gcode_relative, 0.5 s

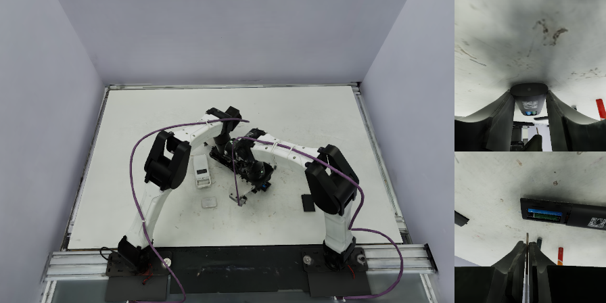R 264 -110 63, -4 -20 -98, 66 73 -18, 2. L 339 -16 13, -14 -20 -97, 77 -64 3, 40. Camera -170 19 950, 52 0 -85, -2 -100 -2

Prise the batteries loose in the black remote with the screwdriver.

T1 G91 G1 X-2.4 Y2.1 Z-14.7 A-0.7 B-0.4 C0.3 S0.0
T2 G91 G1 X0.0 Y0.0 Z0.0 A0.0 B0.0 C0.0 S24.6
